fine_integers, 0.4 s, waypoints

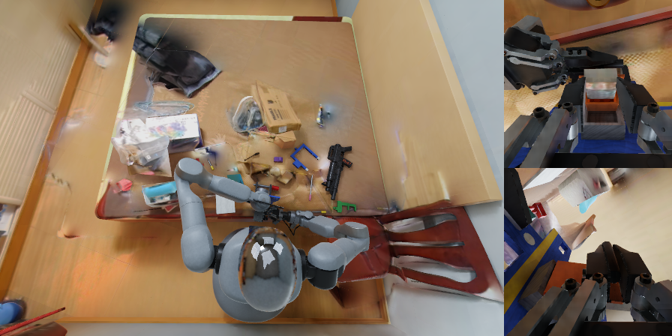R 241 -3 121, 10 100 1, -86 8 51, 10. L 244 -12 176, 0 -6 -100, 15 99 -6, 30. Camera 68 44 1454, 32 2 -95, 8 -100 1
24115,-284,12125,-8108,15968,15302,1044,24370,-1195,17569,2303,31269,-910,3005

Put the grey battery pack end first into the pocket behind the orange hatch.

24125,-284,12134,-8094,15969,15301,0,24843,-1098,17064,2345,31293,-877,0
